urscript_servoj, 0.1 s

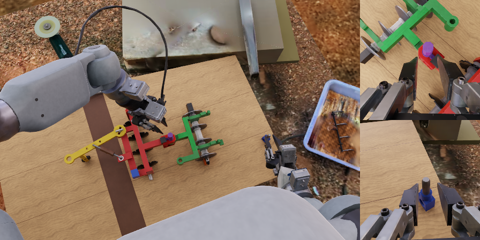R joints -109 47 11 103 39 23 32, 270 -366 169, 85 -19 -50, -21 -98 0, 25. L joints -25 -74 94 -74 -38 -10 56, 390 -46 271, -37 -35 -86, -67 74 -1, 24. Camera 101 9 1213, 30 -11 -95, -35 -94 0
servoj([-1.9058, 0.8242, 0.1866, 1.7934, 0.6777, 0.3948, 0.5551]) # right
rq_move(192) # right
servoj([-0.4418, -1.2911, 1.6445, -1.2833, -0.6576, -0.1775, 0.9835]) # left
rq_move(194) # left

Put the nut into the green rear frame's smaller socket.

servoj([-1.8936, 0.8287, 0.1833, 1.7866, 0.6784, 0.3892, 0.5529]) # right
rq_move(255) # right
servoj([-0.4418, -1.2908, 1.6442, -1.2835, -0.6576, -0.1775, 0.9847]) # left
rq_move(191) # left
